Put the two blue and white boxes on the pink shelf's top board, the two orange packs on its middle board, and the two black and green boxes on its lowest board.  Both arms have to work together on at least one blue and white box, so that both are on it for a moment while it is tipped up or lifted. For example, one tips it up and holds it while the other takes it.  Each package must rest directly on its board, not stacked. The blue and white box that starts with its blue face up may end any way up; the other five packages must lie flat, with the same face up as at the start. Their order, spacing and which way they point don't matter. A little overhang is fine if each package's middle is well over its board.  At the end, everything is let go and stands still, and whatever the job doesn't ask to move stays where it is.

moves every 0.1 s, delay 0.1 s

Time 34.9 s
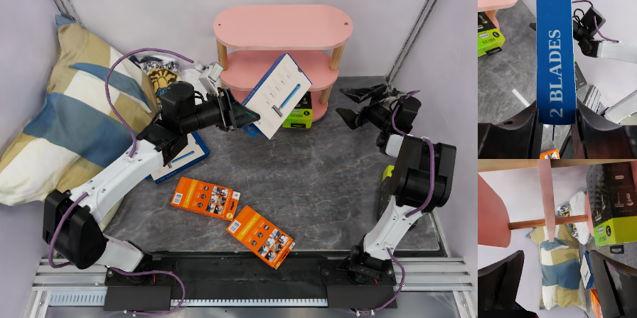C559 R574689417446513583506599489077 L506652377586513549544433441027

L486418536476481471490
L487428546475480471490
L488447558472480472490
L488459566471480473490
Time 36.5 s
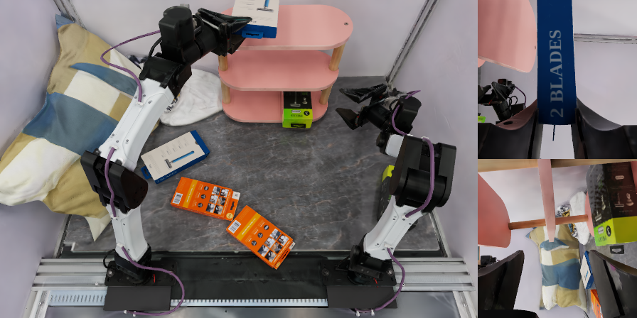C559 R575689417446513583506599489077 L502621419562508578505400506027

L496490502504498498490
L498491500503499498490
L499494499
L500496498
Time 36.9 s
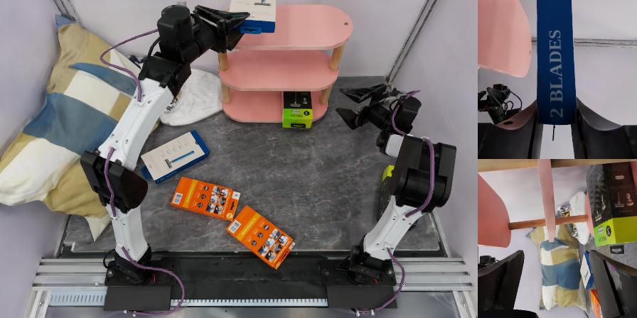C559 R575689417446513583506599489077 L501619420560505580503400504027

L501498498
L501499498
L501500497
L501500498
L500500498
L500500498
L500500498
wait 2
L502509504502500500490
L504517509503500499490
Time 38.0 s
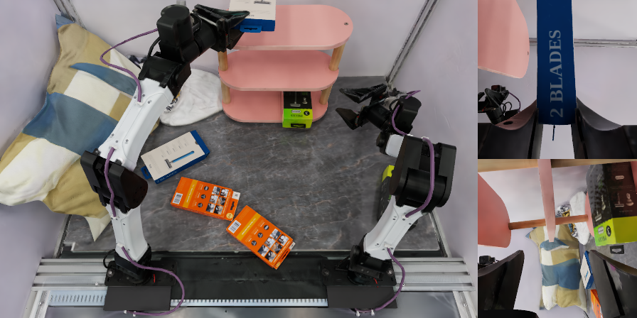C559 R575689417446513583506599489077 L501619420560504580502400503027

L506528514
L507534517
L507533516
L507534516
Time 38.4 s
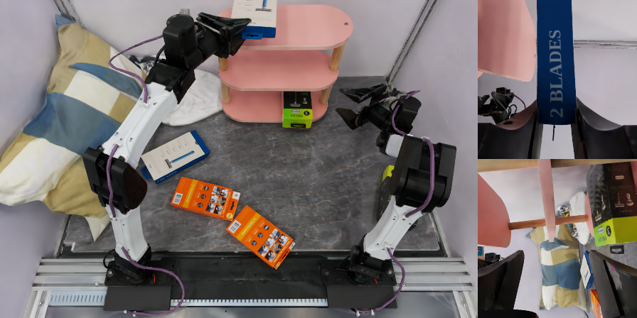C559 R575689417446513583506599489077 L502626423560503580502400502027

L506534514501500500490
L505535512
L504534510499500501490
L504533509498500502490
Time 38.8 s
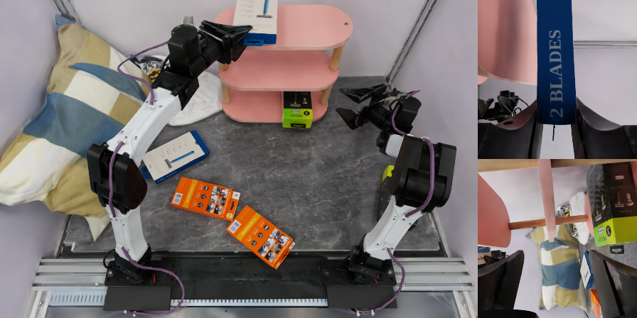C559 R575689417446513583506599489077 L503632424559501580501400501027

L503527508498500502514
L503522507498500501514
L503520507498500501536
L503523507497500502524
